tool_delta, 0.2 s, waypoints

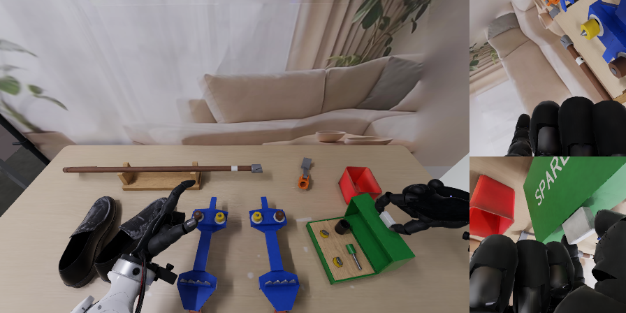R 370 448 225, -59 80 -11, 13 -4 -99, 29, tips -12 -129 202, 6 -168 204, -4 -124 120, -5 -129 104, 21 -117 96. L -82 419 227, 94 -20 27, -23 19 95, 94, tips -69 97 197, -43 217 202, -4 128 108, 4 136 94, 15 128 80. Camera 622, -1 72 70, 100 1 0

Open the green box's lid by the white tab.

R519496485501489500495i500500500
